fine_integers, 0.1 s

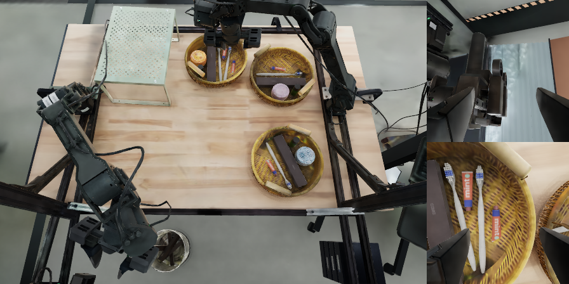R 191 -85 114, 25 -16 -96, -15 -98 13, 63. L -513 224 218, -74 31 -60, -38 -93 -2, 56. Camera -438 -11 854, 34 0 -94, 0 -100 0
19095,-8487,11421,29614,-2042,3921,6298,-51328,22390,21769,-26042,4962,13065,5559

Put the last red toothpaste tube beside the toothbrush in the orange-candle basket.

19041,-8601,13506,29594,-2035,3888,6304,-51328,22388,21772,-26053,4976,13082,5648
